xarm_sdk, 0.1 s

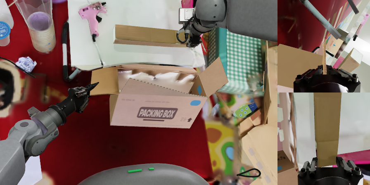R 640 -202 274, 26 -17 -95, 96 -2 26, 44. L 492 125 191, 66 -71 -25, 53 20 82, 8. Camera 140 201 1079, 33 -23 -91, -8 -97 22
right.set_servo_cartesian([640.4, -201.7, 274.0, 164.6, 9.2, 86.6])
right.set_gripper_position(391)
left.set_servo_cartesian([492.1, 124.5, 190.7, 107.2, 30.5, 51.6])
left.set_gripper_position(67)

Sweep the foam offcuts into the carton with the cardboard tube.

right.set_servo_cartesian([640.3, -201.3, 273.9, 164.6, 9.2, 86.6])
right.set_gripper_position(252)
left.set_servo_cartesian([492.3, 124.7, 190.7, 107.2, 30.5, 51.6])
left.set_gripper_position(0)
